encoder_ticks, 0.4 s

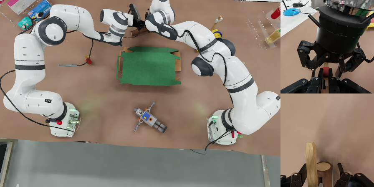R joints 41 69 -9 -47 13 130 96, 681 -6 30, 15 19 -97, -88 -42 -22, 64. L joints -3 60 -47 -89 -56 181 107, 664 20 90, 34 -73 -59, -91 -42 0, 13. Camera -145 23 1114, 26 0 -96, 5 -100 1
2510,2834,1948,1512,2200,3529,3135,64,2019,2731,1512,1033,1415,4111,3270,13

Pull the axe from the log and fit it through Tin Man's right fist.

2501,2786,1948,1469,2201,3516,3120,64,2086,2736,1453,978,1409,4142,3316,0
